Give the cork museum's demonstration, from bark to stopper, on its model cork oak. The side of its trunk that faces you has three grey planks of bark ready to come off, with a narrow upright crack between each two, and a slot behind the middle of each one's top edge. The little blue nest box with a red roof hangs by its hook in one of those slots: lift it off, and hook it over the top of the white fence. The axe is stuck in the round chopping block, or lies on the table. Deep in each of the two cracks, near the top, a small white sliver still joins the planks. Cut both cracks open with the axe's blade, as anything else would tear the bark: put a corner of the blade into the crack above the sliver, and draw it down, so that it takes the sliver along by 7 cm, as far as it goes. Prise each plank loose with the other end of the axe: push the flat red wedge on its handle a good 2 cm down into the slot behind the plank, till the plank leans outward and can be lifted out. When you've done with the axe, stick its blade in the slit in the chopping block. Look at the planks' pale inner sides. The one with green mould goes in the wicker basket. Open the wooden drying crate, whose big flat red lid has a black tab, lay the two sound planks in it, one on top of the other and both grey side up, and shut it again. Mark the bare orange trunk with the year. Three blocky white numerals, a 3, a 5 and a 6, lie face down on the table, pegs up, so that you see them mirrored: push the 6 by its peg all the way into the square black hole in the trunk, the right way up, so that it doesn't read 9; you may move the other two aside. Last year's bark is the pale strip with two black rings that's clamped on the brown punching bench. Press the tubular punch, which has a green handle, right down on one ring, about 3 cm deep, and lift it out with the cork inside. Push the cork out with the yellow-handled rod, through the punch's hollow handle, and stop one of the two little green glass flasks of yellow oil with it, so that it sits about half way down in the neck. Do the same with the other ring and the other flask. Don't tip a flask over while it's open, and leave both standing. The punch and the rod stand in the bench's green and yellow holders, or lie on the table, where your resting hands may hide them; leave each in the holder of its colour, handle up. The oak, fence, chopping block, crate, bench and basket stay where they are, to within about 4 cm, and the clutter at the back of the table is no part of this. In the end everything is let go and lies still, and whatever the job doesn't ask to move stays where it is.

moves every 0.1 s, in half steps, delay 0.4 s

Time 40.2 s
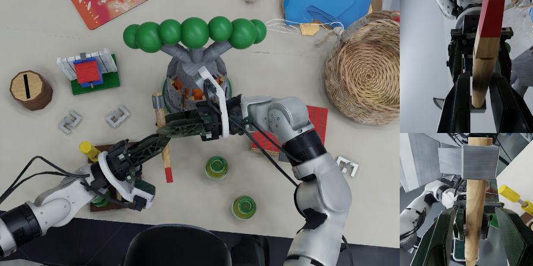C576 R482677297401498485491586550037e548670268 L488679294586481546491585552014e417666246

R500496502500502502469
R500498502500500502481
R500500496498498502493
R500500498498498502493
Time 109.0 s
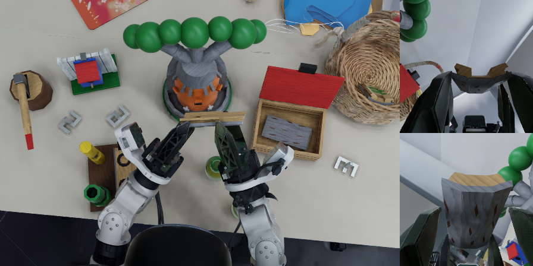C576 R508666299466460585520586548058e532705220 L497668300558450565481415452049e456708230

R502500500500500502488
hold
hold
hold
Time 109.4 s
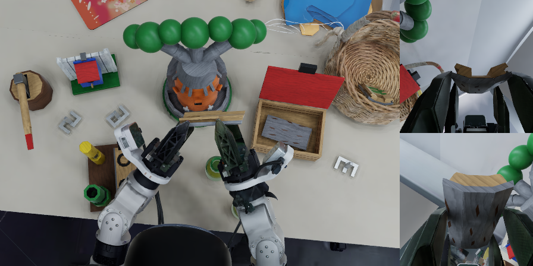C576 R508666300466461585520586548049e532705220 L497668300557451565481414452049e456708229

hold
L500500500500500500521
L500500500500500500521
L500502502498498502515
L500502504
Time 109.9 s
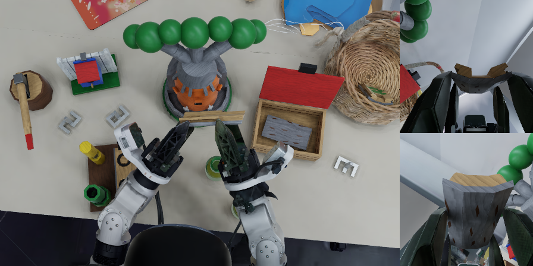C576 R508666300466460585519586548049e532705220 L497668300557451565481414452049e456708229

hold
hold
hold
L482516479
